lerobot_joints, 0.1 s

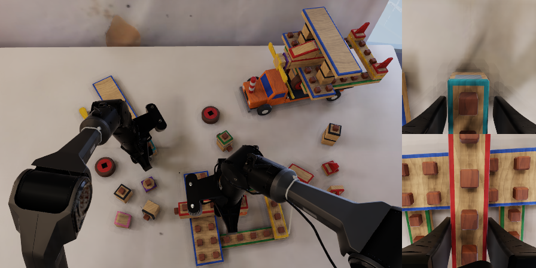R joints 50 110 -77 9 57 -53, 245 3 71, -2 13 -99, 100 9 -1, 31. L joints -9 120 -81 -13 50 62, 409 200 21, 8 -15 -99, -89 -46 0, 45. Camera 10 47 845, 48 0 -88, -1 -100 0
{"right_j1.pos": 49.8, "right_j2.pos": 110.3, "right_j3.pos": -77.4, "right_j4.pos": 8.5, "right_j5.pos": 57.0, "right_j6.pos": -52.7, "right_grip.pos": 31, "left_j1.pos": -8.7, "left_j2.pos": 119.9, "left_j3.pos": -81.1, "left_j4.pos": -12.8, "left_j5.pos": 50.2, "left_j6.pos": 61.8, "left_grip.pos": 45}

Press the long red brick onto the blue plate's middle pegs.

{"right_j1.pos": 50.3, "right_j2.pos": 109.5, "right_j3.pos": -77.4, "right_j4.pos": 9.0, "right_j5.pos": 56.8, "right_j6.pos": -53.9, "right_grip.pos": 0, "left_j1.pos": -8.7, "left_j2.pos": 119.9, "left_j3.pos": -81.1, "left_j4.pos": -12.8, "left_j5.pos": 50.2, "left_j6.pos": 61.8, "left_grip.pos": 46}
